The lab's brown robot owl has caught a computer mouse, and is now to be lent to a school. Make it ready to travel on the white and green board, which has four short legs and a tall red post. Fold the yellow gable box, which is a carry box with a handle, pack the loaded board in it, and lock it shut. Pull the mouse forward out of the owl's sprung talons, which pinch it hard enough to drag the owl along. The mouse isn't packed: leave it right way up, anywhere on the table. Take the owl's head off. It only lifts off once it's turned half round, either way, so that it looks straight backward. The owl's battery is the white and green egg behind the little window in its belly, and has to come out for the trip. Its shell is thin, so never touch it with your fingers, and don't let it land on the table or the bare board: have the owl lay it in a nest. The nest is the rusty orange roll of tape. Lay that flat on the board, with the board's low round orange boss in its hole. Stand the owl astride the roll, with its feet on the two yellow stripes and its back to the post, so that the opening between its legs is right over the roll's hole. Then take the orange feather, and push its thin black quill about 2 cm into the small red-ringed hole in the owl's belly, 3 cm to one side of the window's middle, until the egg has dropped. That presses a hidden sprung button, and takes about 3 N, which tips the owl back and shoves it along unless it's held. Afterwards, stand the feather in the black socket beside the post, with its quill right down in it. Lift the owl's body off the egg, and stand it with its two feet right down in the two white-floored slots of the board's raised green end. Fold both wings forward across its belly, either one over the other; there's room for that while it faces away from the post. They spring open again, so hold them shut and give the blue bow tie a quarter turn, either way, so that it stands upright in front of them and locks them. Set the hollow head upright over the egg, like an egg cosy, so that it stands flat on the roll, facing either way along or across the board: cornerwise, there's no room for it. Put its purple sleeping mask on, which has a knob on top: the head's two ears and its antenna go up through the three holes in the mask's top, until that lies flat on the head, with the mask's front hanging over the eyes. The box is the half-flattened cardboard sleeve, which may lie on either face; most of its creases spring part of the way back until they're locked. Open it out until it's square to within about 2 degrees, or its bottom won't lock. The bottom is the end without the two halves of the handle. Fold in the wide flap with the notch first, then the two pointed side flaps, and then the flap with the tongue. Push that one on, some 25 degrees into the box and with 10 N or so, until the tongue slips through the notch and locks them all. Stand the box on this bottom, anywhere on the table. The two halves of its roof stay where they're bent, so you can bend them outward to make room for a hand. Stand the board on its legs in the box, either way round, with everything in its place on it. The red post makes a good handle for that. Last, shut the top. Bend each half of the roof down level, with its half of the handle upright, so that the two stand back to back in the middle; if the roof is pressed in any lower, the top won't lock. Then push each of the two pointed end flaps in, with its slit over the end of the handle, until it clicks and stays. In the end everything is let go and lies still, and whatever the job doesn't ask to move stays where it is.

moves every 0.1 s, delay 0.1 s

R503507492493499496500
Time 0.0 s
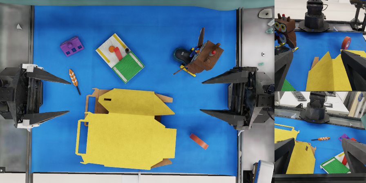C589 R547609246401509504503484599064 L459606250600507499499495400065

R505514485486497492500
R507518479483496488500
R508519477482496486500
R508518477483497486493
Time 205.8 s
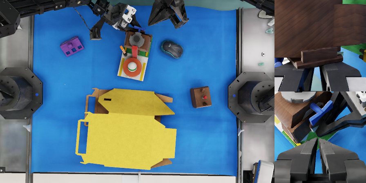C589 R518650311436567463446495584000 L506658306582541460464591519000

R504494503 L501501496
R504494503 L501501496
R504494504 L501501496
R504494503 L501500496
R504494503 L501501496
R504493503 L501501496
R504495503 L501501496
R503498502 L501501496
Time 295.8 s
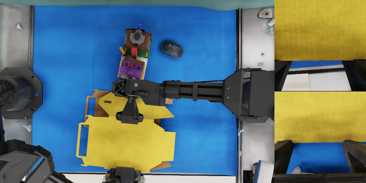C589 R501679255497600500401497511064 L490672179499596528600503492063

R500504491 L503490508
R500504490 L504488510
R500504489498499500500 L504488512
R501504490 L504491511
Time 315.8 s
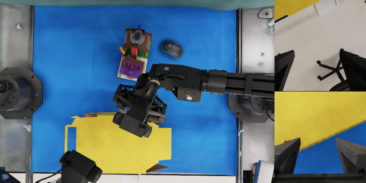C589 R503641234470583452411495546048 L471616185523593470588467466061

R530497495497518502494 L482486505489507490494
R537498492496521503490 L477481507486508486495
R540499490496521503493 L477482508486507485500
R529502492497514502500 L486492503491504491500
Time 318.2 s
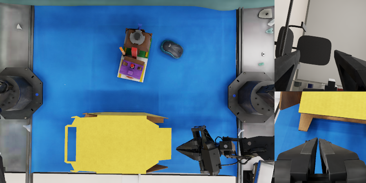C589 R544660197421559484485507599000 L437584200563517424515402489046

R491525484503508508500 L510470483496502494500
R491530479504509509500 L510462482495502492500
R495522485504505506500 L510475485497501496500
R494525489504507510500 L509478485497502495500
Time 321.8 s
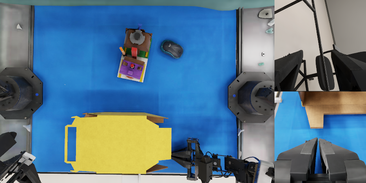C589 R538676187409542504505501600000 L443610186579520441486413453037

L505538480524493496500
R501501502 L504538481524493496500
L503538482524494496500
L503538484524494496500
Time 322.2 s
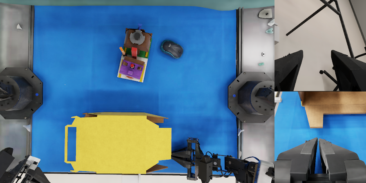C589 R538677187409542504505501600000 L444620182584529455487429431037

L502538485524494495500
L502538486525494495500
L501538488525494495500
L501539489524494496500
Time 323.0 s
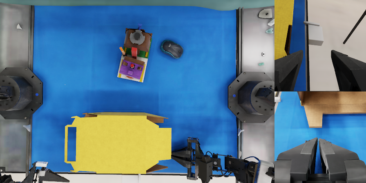C589 R538677187409542504505501600000 L446641176593535486494476403037

L502541503519495490500
L502537508515496488500
L502531509511497487500
L500522506508499491500
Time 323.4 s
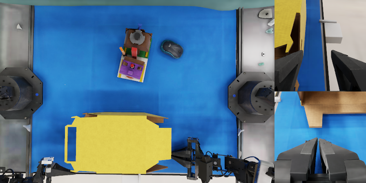C589 R538677187409542504505501600000 L448652178597526498499495400037

L500518507505500492500
L500516508503500492500
L500517511503500492500
L500515511504500493500
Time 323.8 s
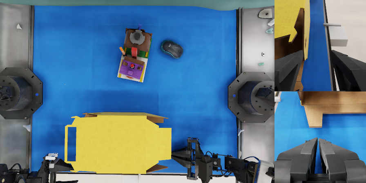C589 R538677187409542504505501600000 L448656179599517499500496400037

L500514511504500494500
L500513510504500495500
L500514510504500495500
L500513511504500495500
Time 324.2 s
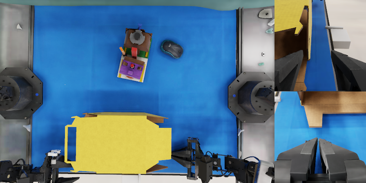C589 R538677187409542504505501600000 L449658181599511499499496400037

L500512510504500496500
L499510508504500497500
L498509507504499498500
L498508506504499499500
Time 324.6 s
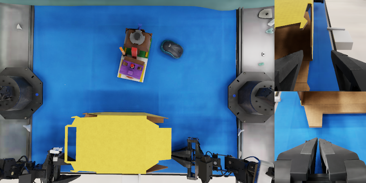C589 R538677187409542504505501600000 L449659182600508499499496400037

L498508506504499499500
L498508506504500499500
L498508506504500499500
L498508506504500499500
L498508506503499499500
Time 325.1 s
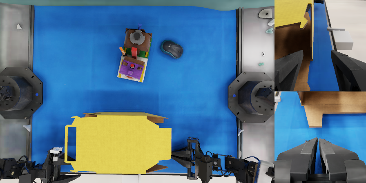C589 R538677187409542504505501600000 L449659182600507499499497400037

L498508506504499499500
L498508506504499499500
L498508506503499499500
L498508506504499499500
L498507505503500499500
L504511508503500500500
L511515511503499500500
L516517513504499500500
L517516512504499500500
L516514508504500499500
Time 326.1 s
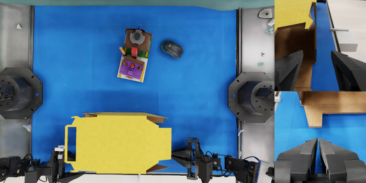C589 R538677187409542504505501600000 L453661184600507499500497400037

L516513506504500500500
L516511504
L517510502
L516510501
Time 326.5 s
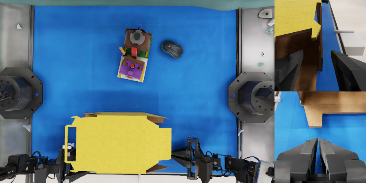C589 R538677187409542504505501600000 L460663185600507499500498400037

L513510501
L510510502
L505510501
L504509501
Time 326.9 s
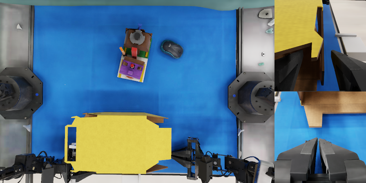C589 R538677187409542504505501600000 L465663185600507500500497400037

L505509501
L506510502
L507511503
L505510502
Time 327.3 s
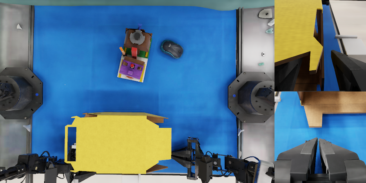C589 R538677187409542504505501600000 L468663185600507499499497400037

L502509501
L499509501
L499509501
L498509501
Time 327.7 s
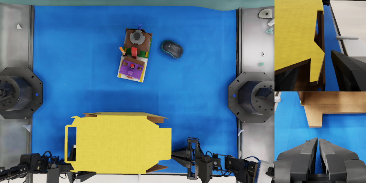C589 R538677187409542504505501600000 L469663185600507499500498400037

L498509501
L498509501
L498509501
L498510502
L498509501
L498509502
L498509502
L498509502
L498510502
L498509502
L498507501
L499505501
L498505501
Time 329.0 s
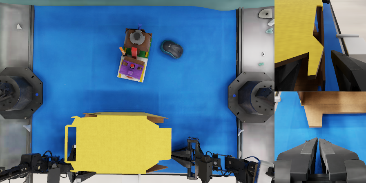C589 R538677187409542504505501600000 L469664185600507499499499400037

L498505501
L498505501
L498505501
L498505501
L498505501
L499502501
L499502500
L499502500
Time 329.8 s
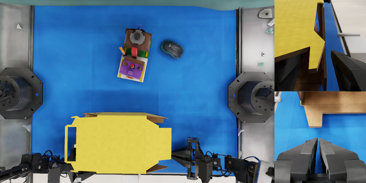C589 R538677187409542504505501600000 L469665186600507500500500400037

L498502500
L498501499
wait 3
L499502500
L500498499
L501495498
L501492496
L502489495
L501491496
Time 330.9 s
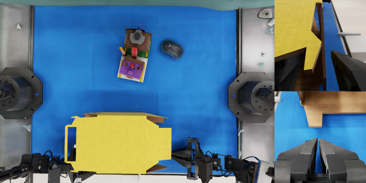C589 R538677187409542504505501600000 L469665185600507500500502400037

L501492497
L500495498
L500495498
L500496498
L500495498
L501496499
L500496498
L500496498
L500496498
L500496498
L500496498
L500496498
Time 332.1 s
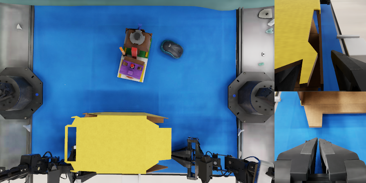C589 R538677187409542504505501600000 L469663185600507500500501400037

hold
hold
hold
hold
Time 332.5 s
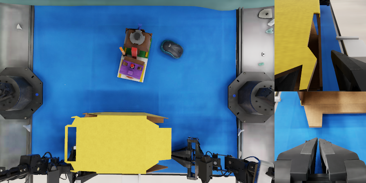C589 R538677187409542504505501600000 L469663185600507500500500400037

L500500500500500500463
L500500500500500500463
L500501500500500500477
hold
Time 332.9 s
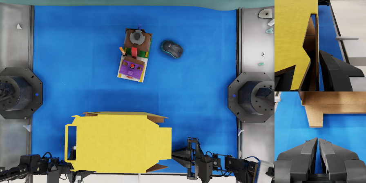C589 R538677187409542504505501600000 L469662185600507500500500400004

hold
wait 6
R489508499
R478516498
R471515498
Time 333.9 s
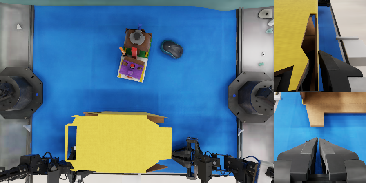C589 R537678187409542503504500600000 L469662185600507500500500400003

R470509500
R500500500500500500500 L500500500
R500500500
R509500500
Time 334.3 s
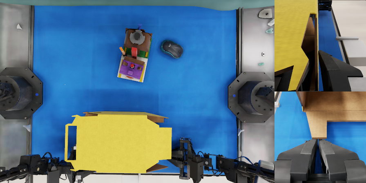C589 R532679186409540504504501600000 L469662185600507500500500400003

R508500500
R506499499
R504500499
R503500499
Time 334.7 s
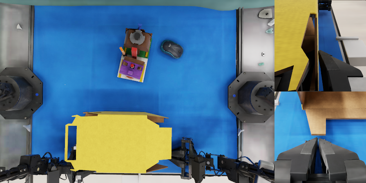C589 R533679186408540504505500600000 L469662185600507500500500400003

R503500499
R500500499
R497500500
R495501501499500498500
R493502502
R491502503
R490502504499501498500
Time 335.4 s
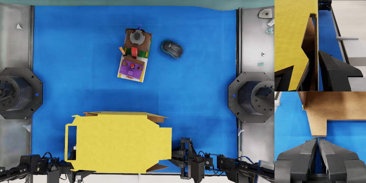C589 R532679186409541503503501600000 L469662185600507500500500400003

R492501503
R495502503
R497502502
R497502502
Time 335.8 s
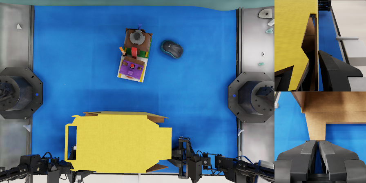C589 R530679187409541503504501600000 L469662185600507500500500400003

R497501502
R497501502
R498502502
R498502502
R498502502
R498502502
R498502502
R497501502
R498501501
R499502502
R499502502
R499501502
R499502502
R499502501
R496498501501500504500
R492493501501500510500
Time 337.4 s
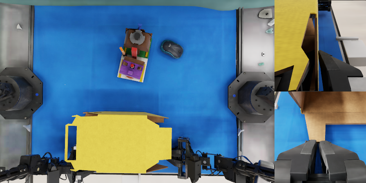C589 R530679187409541503504501600000 L469662185600507500500500400003

R490491501501498514500
R489487499500495516500
R487486498499491517500
R487487499499488517500
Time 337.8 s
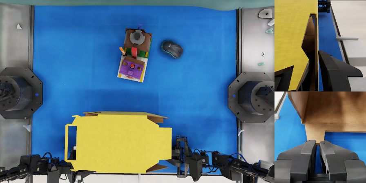C589 R527677187404527500500501600000 L469662185600507500500500400003

R487489501499484515500
R486491501498482512500
R483490501498482508500
R481489501499483504500
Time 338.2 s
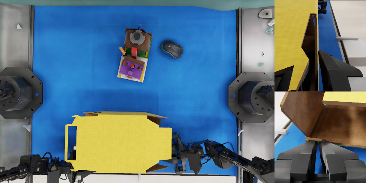C589 R521674187402512482482502598000 L469662185600507500500500400003

R480491501500488502500
R479491500499493502500
R484489498498496502500
R496489497498498502500
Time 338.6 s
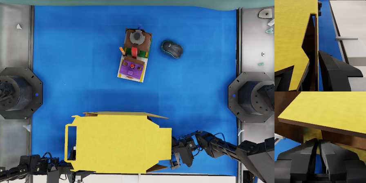C589 R515674188406511469469501595000 L469662184600507500500500400003

R505490498
R508489498498500503500
R510489498498500503500
R511490495
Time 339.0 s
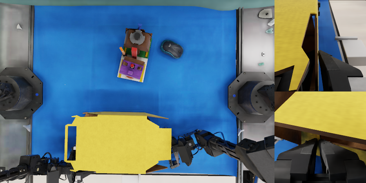C589 R516674189406511469469501595000 L469662184600507500500500400003

R512491495
R511490494
R510491495
R508491495
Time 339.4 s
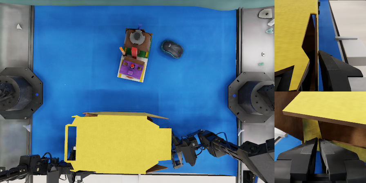C589 R519674189405510469469501595000 L469662184600507500500500400003

R505491495
R504491496
R503491496
R503491496
R502491496
R502491496
R502491496
R502492496
R502492496
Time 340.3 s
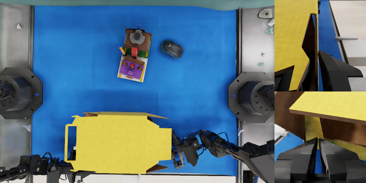C589 R520673189405510469469501595000 L469662184600507500500500400003

R503493496
R503494497
R502495497
R502494497
R502495497
R502495497
R502495497
R502495497
R502495497
R501495497
R501496498
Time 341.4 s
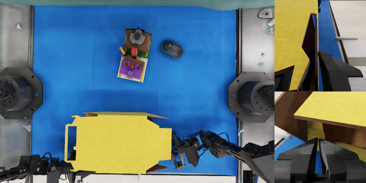C589 R520672188406509469469501595000 L469662184600507500500500400003

R501496498
R501497498
R501497498
R501498498
R501498499
R501498499
R501498499
R501498499
R501498499
R501498499
hold
R501498499
hold
R508497499500507501500
R515497499500516501500
R521495495500520502500
R523494494500521502500
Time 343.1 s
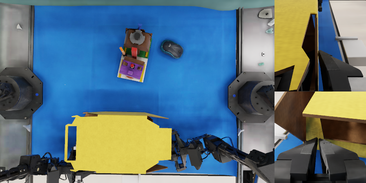C589 R523672189402509480480501598000 L469662184600507500500500400003

R517494488500520503500
R514495481499518502500
R504494472499511501500
R496494467499505500500
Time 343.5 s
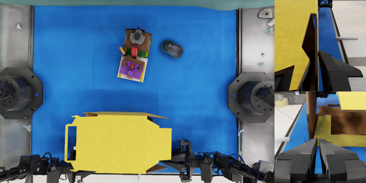C589 R529669183400506501501501600000 L469662184600507500500500400003

R486492483
R481490498
R483492512
R485492521
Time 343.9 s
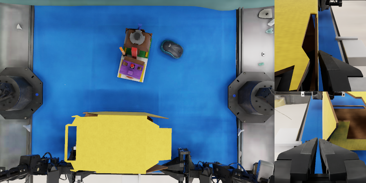C589 R526667177400506504504501600000 L469662184600507500500500400003

R487495523
R486497522
R481497520
R478496517
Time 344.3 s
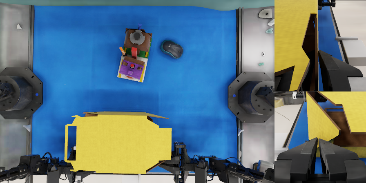C589 R522667184400506504504501600000 L469662184600507500500500400003

R483496512
R495497510
R504498506
R508497504
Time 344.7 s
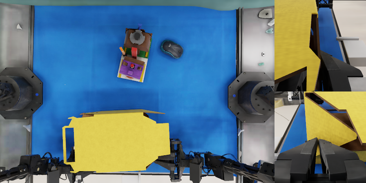C589 R519666187400506503503501600000 L469662185600507500500500400003

R508497503
R509497500
R509497499
R509497498
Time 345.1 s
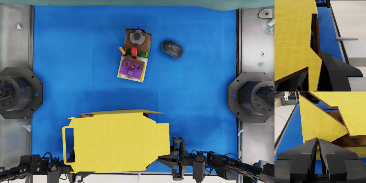C589 R521666189400506505505501600000 L469662185600507500500500400003

R509498498
R506498498
R503498499
R501498499
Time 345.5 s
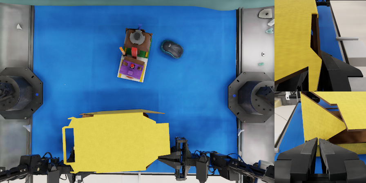C589 R524666188400506505505501600000 L469662185600507500500500400003

R501498498
R501498499
hold
R500498499
hold
hold
R500498499
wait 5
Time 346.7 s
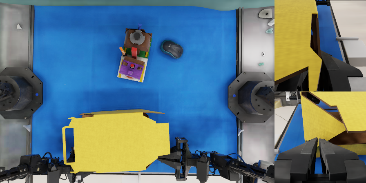C589 R524666188400506505505501600000 L469662185600507500500500400003

hold
R508509501500496500500
R516518503500491500500
R505509497501493500500
R490496492502496499500
R480494500
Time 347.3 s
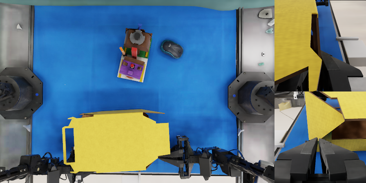C589 R527667187400505497497502600000 L469662185600507500500500400003

R476494510
R474498516
R474499514
R481499509
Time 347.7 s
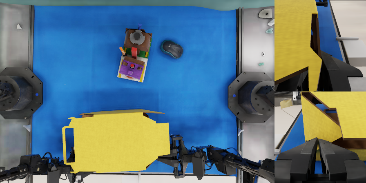C589 R520666189400506495495502600000 L469662185600507500500500400003

R493499507
R501500508
R505500507
R508500505
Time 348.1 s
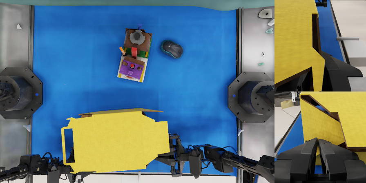C589 R519666190400506495495502600000 L469662185600507500500500400003

R508500504
R509500502
R509500501
R508500501
